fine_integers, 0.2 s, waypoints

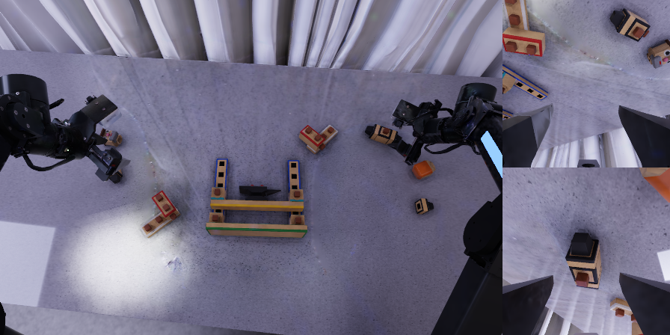R 553 -370 55, 44 35 -83, -83 52 -22, 66. L 432 303 177, 33 -25 -91, 63 78 2, 76. Camera 150 -6 709, 42 3 -91, 2 -100 -2
55319,-37033,5460,-13095,21892,985,6629,43170,30348,17675,9140,25666,-1758,7560

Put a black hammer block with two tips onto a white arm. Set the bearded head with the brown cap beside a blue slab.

55321,-37043,5446,-13164,21830,966,6480,45116,33384,16675,7353,26059,-1456,7612
